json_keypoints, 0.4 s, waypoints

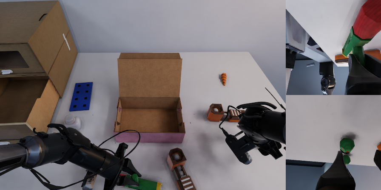R 257 -334 64, 20 -53 -82, 94 34 1, 55. L 145 59 56, -16 -69 -70, 97 -22 0, 17. Camera 10 31 575, 65 1 -76, -1 -100 -1
{"right": {"points": [233.4, -270.6, 163.2, 222.0, -347.2, 64.1, 292.6, -321.4, 64.5]}, "left": {"points": [164.2, 142.3, 140.9, 162.8, 55.2, 56.3, 126.8, 63.5, 56.4]}}

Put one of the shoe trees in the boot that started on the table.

{"right": {"points": [234.1, -276.9, 153.7, 223.5, -354.7, 55.2, 294.8, -327.4, 55.6]}, "left": {"points": [164.1, 142.1, 139.9, 173.5, 52.3, 55.2, 114.2, 66.3, 55.6]}}
